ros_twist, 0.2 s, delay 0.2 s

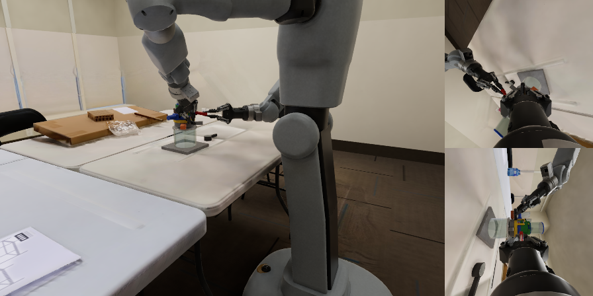R 454 -63 150, 75 67 2, -3 0 100, 12. L 450 39 132, 24 -63 -74, 42 76 -50, 14. Camera -246 975 371, 49 -82 -29, -86 -51 0

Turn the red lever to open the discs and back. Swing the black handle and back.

right_twist: {linear: {x: 0.000, y: 0.000, z: 0.000}, angular: {x: 0.00, y: 0.00, z: 0.00}}
right_gripper: {position: 0.000}
left_twist: {linear: {x: -0.012, y: -0.025, z: 0.002}, angular: {x: -0.01, y: -0.01, z: 0.32}}
left_gripper: {position: 0.011}
